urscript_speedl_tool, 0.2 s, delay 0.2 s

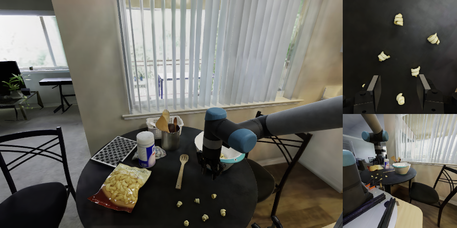R 164 540 555, 0 100 0, 66 0 -75, 40. Camera 744, 0 41 91, 100 0 0

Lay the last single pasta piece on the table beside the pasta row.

speedl(in_tool([-0.089, -0.001, -0.168, 0.00, 0.00, 0.00]), a=5)
rq_move(134)
